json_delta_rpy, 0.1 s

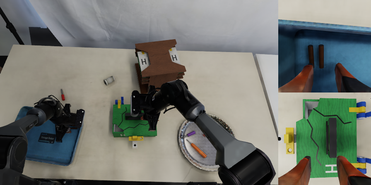R 277 -37 190, 5 35 -94, 100 3 6, 35. L 258 292 30, -1 0 -100, -100 2 1, 25. Camera 7 -12 878, 46 -1 -89, 3 -100 2

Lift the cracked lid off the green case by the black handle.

{"right": {"position": {"x": 2.1, "y": 2.9, "z": -6.5}, "rotation": {"roll": -0.5, "pitch": 0.5, "yaw": 0.2}, "grip": 0.36}, "left": {"grip": 0.26}}
